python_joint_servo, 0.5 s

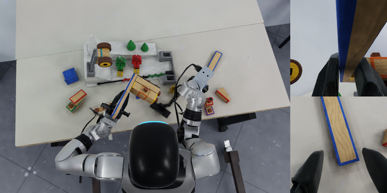R joints -43 6 -25 -8 42 64 -76, 336 -215 35, 48 -50 -71, -72 -69 0, 50. L joints -16 65 -43 -11 -10 -57 32, 242 94 200, 61 -53 59, -47 -84 -28, 16. Camera -32 36 1013, 31 -1 -95, -4 -100 0
right.servo_j([-0.758, 0.100, -0.431, -0.133, 0.741, 1.121, -1.324])
right.gripper.move(0.050)
left.servo_j([-0.280, 1.133, -0.754, -0.195, -0.178, -0.998, 0.553])
left.gripper.move(0.016)

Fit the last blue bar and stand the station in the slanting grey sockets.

right.servo_j([-0.763, 0.074, -0.448, -0.029, 0.644, 1.061, -1.197])
right.gripper.move(0.051)
left.gripper.move(0.000)
